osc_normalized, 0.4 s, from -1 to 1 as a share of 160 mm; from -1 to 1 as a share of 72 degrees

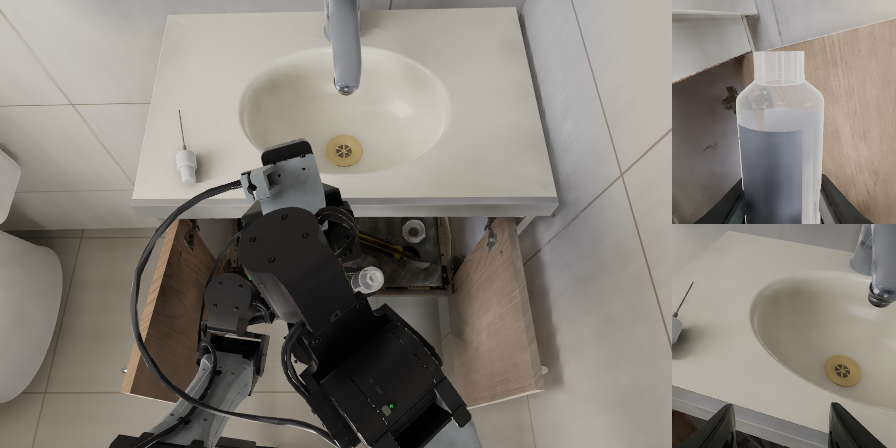R 293 54 542, 86 30 -41, 36 -93 7, 46. L 265 -35 341, 26 -97 5, -94 -26 -23, 32. Camera 66 -14 981, 41 3 -91, 8 -100 0

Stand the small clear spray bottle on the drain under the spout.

[-0.291, -0.465, -0.131, -0.067, 0.147, 0.005, 0.04, -0.004, -0.002, 0.528, -0.115, 0.075, 0.046, 0.58]
